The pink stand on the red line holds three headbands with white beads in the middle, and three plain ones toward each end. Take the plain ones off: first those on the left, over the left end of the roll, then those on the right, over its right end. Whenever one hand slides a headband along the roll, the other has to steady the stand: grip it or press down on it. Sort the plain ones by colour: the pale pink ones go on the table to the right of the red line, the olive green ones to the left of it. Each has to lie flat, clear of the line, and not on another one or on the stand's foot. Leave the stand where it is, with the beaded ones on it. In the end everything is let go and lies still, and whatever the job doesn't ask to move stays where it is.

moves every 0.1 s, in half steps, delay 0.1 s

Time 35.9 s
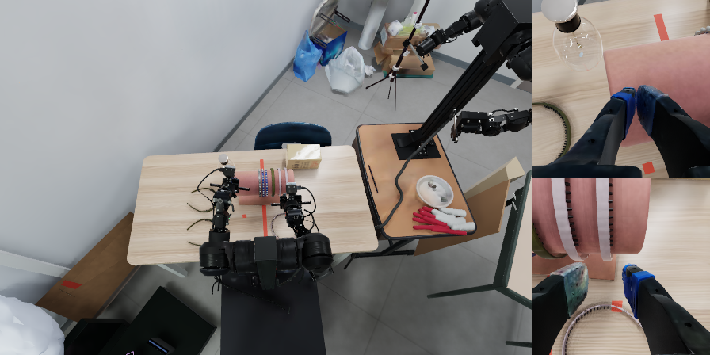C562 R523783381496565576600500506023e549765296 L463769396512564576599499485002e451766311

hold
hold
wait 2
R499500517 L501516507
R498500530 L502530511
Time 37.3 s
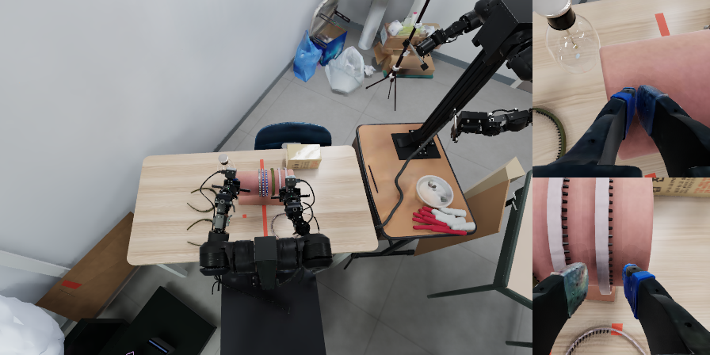C562 R523783390495564577600500506023e547766304 L464776398512562578599499485001e449766308

R500506506 L497520491493500501500
R500508503 L497520491491500503500
R499506501 L497520491491500503500
R497504500499500499477e508498506 L499520490491500503500
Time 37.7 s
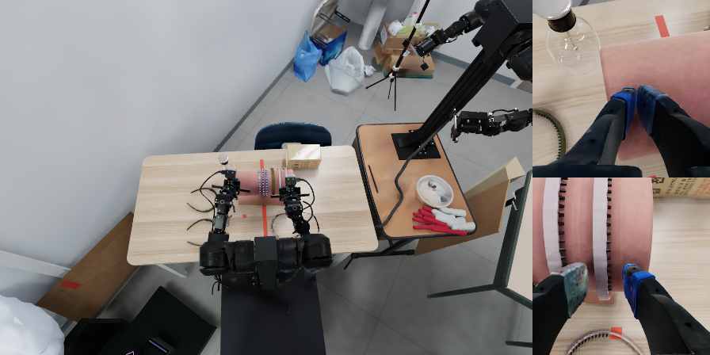C562 R523783391495564577600500506023e547766304 L464776398512561578599499485001e449766308

R496504498499500499477e508498506 L499520490493500501500
R499504499499500499489 L499520490493500501500
R501504499499502499493 L499520490491500503500
R501504499499502499493 L499520490490500501500
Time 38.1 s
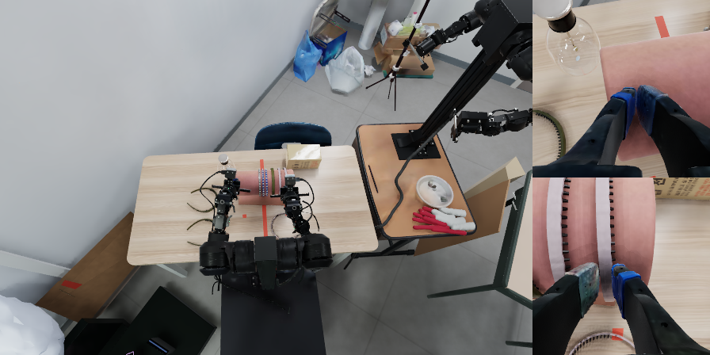C562 R522783391495563577600500506008e547766305 L464776398512561579599499485001e449766308

R500504500499500501493 L499520490490500501500
L499520490491500503500
R501504499 L497520491491500503500
R501504499 L499518490492500500500
